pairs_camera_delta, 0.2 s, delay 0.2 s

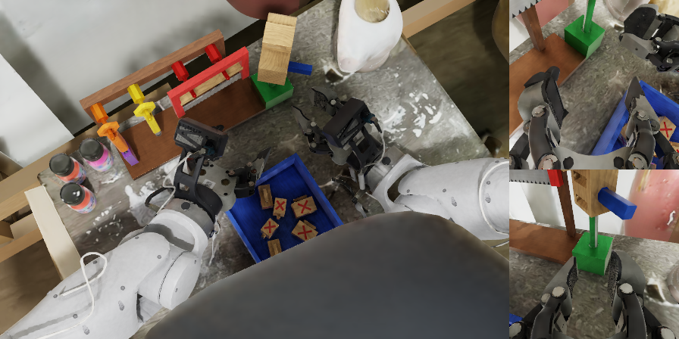R 77 -106 996, -73 -65 22, 68 -71 16, 34. L -17 -38 970, 46 -69 56, 89 35 -29, 68. Camera 1022, 0 -21 -98

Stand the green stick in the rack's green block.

R: position x=+3 y=+4 z=-3 rotation rx=+0.2 ry=-0.3 rz=-0.2 grip=+1 | L: position x=+0 y=+0 z=+0 grip=+1
